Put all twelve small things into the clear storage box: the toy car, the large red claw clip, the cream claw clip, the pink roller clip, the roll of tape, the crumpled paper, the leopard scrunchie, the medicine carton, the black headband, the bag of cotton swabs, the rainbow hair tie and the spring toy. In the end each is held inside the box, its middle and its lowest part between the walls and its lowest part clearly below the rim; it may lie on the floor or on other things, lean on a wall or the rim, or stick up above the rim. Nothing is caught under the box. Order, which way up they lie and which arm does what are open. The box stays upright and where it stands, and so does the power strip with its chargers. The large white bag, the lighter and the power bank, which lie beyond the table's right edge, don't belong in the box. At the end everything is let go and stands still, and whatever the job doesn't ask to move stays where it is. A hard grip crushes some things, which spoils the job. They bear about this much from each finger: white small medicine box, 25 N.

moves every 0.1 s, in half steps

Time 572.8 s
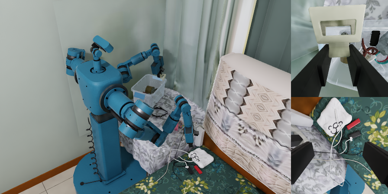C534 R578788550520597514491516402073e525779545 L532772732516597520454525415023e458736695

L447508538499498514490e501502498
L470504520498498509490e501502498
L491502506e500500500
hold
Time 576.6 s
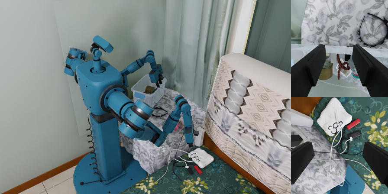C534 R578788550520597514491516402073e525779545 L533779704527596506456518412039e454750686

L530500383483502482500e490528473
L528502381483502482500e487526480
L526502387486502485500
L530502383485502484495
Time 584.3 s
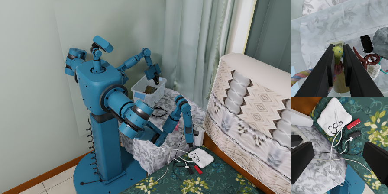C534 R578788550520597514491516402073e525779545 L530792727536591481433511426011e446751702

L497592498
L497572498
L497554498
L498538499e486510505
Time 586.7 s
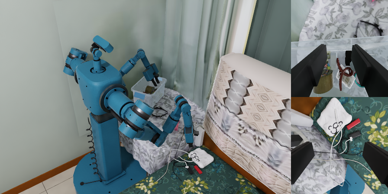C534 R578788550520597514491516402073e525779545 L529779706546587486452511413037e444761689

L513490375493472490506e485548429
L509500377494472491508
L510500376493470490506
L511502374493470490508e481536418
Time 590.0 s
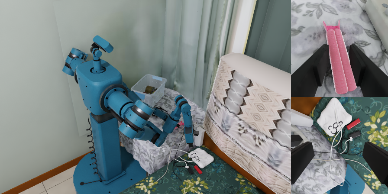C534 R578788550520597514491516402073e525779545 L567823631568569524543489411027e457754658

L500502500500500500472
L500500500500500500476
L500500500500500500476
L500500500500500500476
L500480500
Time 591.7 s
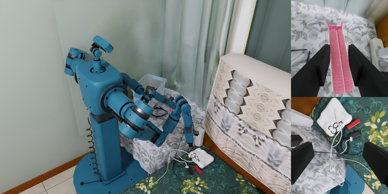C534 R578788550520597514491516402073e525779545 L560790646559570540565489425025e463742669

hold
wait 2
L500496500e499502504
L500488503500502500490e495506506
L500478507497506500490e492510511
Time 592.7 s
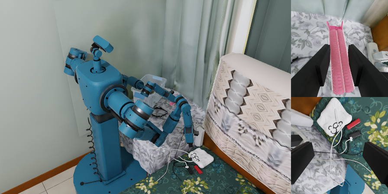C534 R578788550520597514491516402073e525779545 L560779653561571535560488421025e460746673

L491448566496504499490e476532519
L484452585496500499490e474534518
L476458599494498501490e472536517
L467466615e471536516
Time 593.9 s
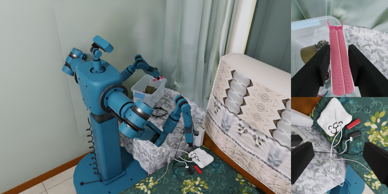C534 R578788550520597514491516402073e525779545 L529771719550578537568490428025e442767680

L451520549496496505490e487514500
L473510527e490508500
L490504510e497504500
hold
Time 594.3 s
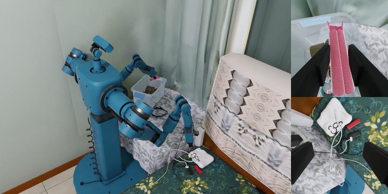C534 R578788550520597514491516402073e525779545 L522773726548580536570491429025e440769680

hold
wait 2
L501520498
L501542498
L498572499
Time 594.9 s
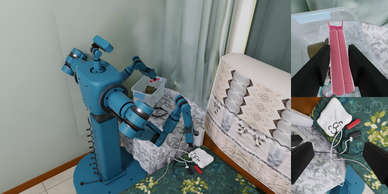C534 R578788550520597514491516402073e525779545 L522780726548580536570491429025e437772679

L498590499499498502490e445536514
L497594498e440532520
L495592504
L497574500
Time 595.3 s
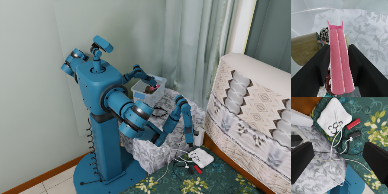C534 R578788550520597514491516402073e525779545 L522798726547580536570491429025e427778680

L496554499
L498538499e476508512
L498532499e477506518
L498518503502500501517
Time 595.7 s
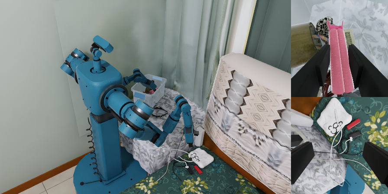C534 R578788550520597514491516402073e525779545 L522805726547580537570491429027e423780681

L497506500502500501517
L500500500500500500512
hold
hold
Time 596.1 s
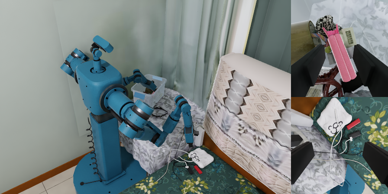C534 R578788550520597514491516402073e525779545 L522806726547580537570491429041e423781681

hold
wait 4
L488480489
L477460481
L481428476500502500500
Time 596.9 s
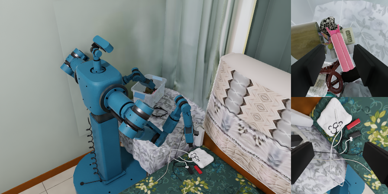C534 R578788550520597514491516402073e525779545 L518800724546581537571491430041e424780681

L485400474500504503500
L504402441499518512500e557452530
L518418412496530519500e571438528
L523442395497536525500
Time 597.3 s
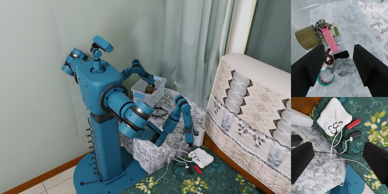C534 R578788550520597514491516402073e525779545 L518783709541587528560497420041e435771684

L527462380495542526500
L526480375494542528495
L523490375493542530495e561440485
L523500375495544531495e556438489
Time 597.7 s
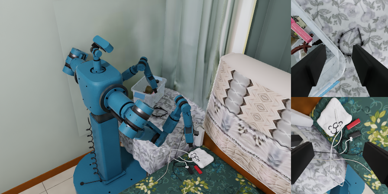C534 R578788550520597514491516402073e525779545 L523780682527596511530503405037e449759679

L522506379496544529500
L519538390495542531500
L515570406495542531500e531462475
L507590443495532524500e511480498
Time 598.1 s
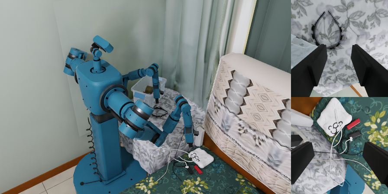C534 R578788550520597514491516402073e525779545 L527791660507600502499502400036e458751673

L502598481498522516500
L498578496500512510500
L497554498500506507500
L498526499e499492514
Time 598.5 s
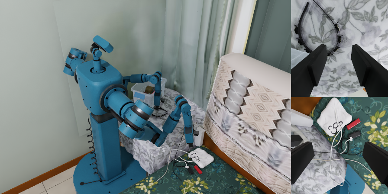C534 R578788550520597514491516402073e525779545 L527805658500600500489500401036e457751673

L500506500e501490518
L501498506
hold
hold
L500520503
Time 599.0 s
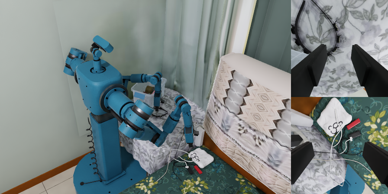C534 R578788550520597514491516402073e525779545 L527806658500600500489500401036e457750675

L502538504
L499558504
L499570502500498500500e487512510
L497562500e490506513
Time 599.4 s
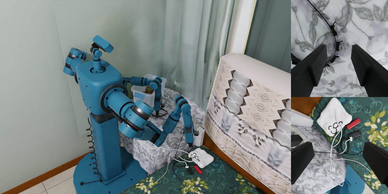C534 R578788550520597514491516402073e525779545 L528818659501600500490500401036e456753675

L497548508
L499534502
L498526499
L498514499500500500465
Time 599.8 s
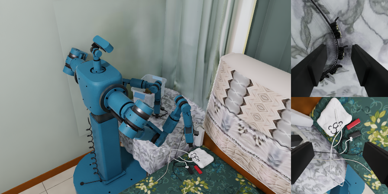C534 R578788550520597514491516402073e525779545 L528825660500600500490500400036e455754675

L498504499500500500465e502494511
L500500500500500500478e502492511
L501500506500500500490
L500500500500500500491
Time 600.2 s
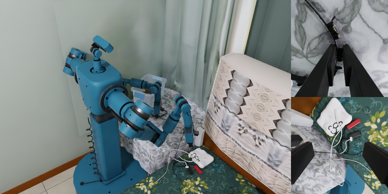C534 R578788550520597514491516402073e525779545 L527826659500600500489500401010e455753675

L500500500500500500491
L516492492
L529482484
L538474479
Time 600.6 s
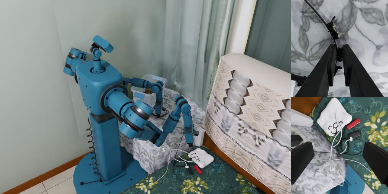C534 R578788550520597514491516402073e525779545 L530824658500600500490500400010e457751673

L541472478
L528450483e530448497
L514426495
L506438505
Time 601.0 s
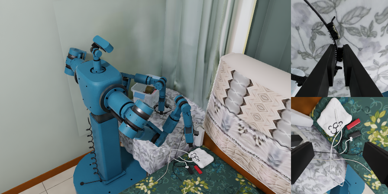C534 R578788550520597514491516402073e525779545 L536812654500600500489500401010e463741671

L503454500
L501476498
L503494500e503488510
Le501492508
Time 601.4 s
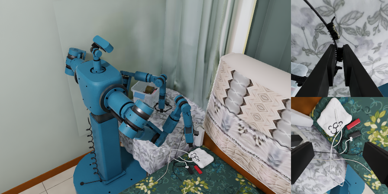C534 R578788550520597514491516402073e525779545 L536808654500600500490500401010e464738673

L499500504
L500500500
hold
hold
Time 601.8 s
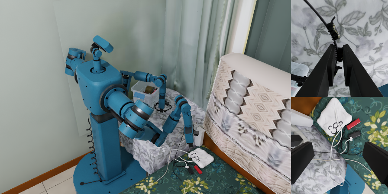C534 R578788550520597514491516402073e525779545 L536808655500600500490500401010e464737674

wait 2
L500476500
L500450500500504503491
L498418506501508506491
L497394510501510506491
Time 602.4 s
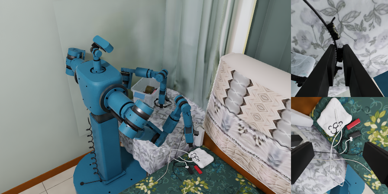C534 R578788550520597514491516402073e525779545 L535798655497600501487500401010e466732675

L491386528502514507491e517418530
L481388546503518510491e514414535
L471404576505522514491
L464422588504524515491
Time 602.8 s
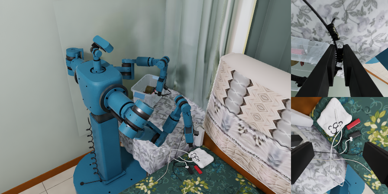C534 R578788550520597514491516402073e525779545 L530774667488599504470500404010e469716682

L457448602502524517491
L451468610502526517491
L448484613502524517491
L447494615502524517491
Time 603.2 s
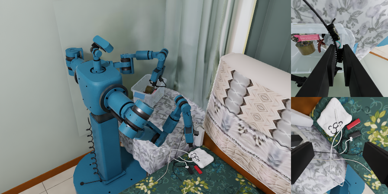C534 R578788550520597514491516402073e525779545 L519768690476597509452496413010e466711693

L447500615505524516491
L447500615505524516491
L448510611502524517491
L450520607502522517491
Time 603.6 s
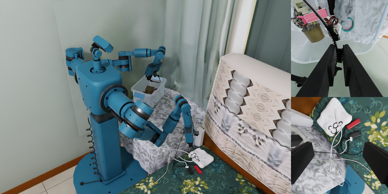C534 R578788550520597514491516402073e525779545 L509768711468593516438492422010e461711702

L466552569503512510491
L483580532502504504491
L492590511
L496590502
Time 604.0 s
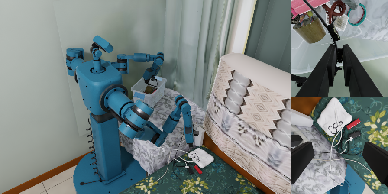C534 R578788550520597514491516402073e525779545 L505785721464591519434490426010e458720704

L497576500
L498560499
L498544499
L498536499
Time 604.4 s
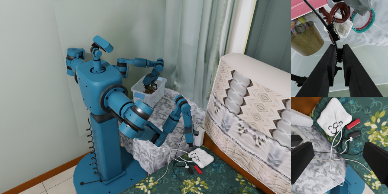C534 R578788550520597514491516402073e525779545 L504797721464591519434490426010e458726702

L500520500500500500517
L498506499500500500517
L500500500500500500510
hold
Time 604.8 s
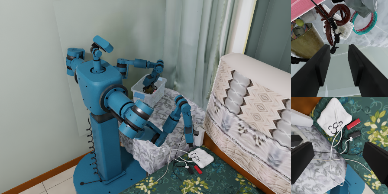C534 R578788550520597514491516402073e525779545 L504798721464591519434490426026e458727701

hold
hold
hold
hold
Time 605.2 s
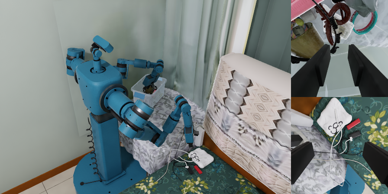C534 R578788550520597514491516402073e525779545 L504798721464591519434490426026e458727701

hold
hold
hold
L508478496
L517458490
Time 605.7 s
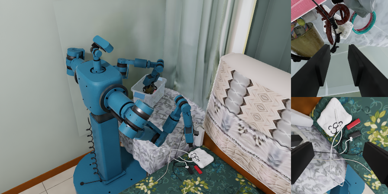C534 R578788550520597514491516402073e525779545 L505796721464591519434489426026e459725700

L520428490500502500515
L516406492500502500515
L510400497500500500527
L506402499500500500522
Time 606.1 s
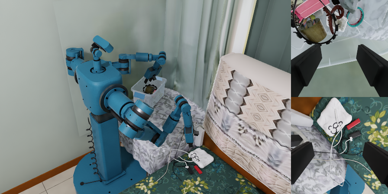C534 R578788550520597514491516402073e525779545 L507777720463591519434489426057e462715699

L503426500501500498520
L502450501501500498510
L502476501
L502492501
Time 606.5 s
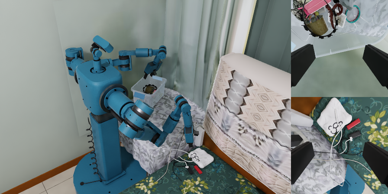C534 R578788550520597514491516402073e525779545 L508768720464591520433490426072e462709700

hold
hold
hold
hold
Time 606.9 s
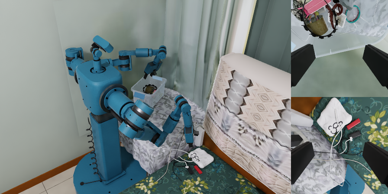C534 R578788550520597514491516402073e525779545 L508768720464591520433490426072e462709700

hold
hold
hold
hold
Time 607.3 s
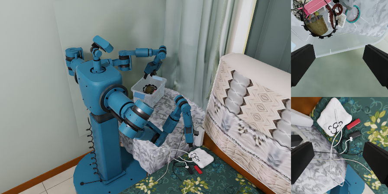C534 R578788550520597514491516402073e525779545 L508768720464591520433490426072e462709700

hold
hold
hold
hold
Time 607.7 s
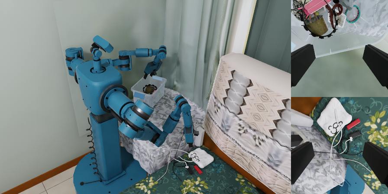C534 R578788550520597514491516402073e525779545 L508768720464591520433490426072e462709700

done
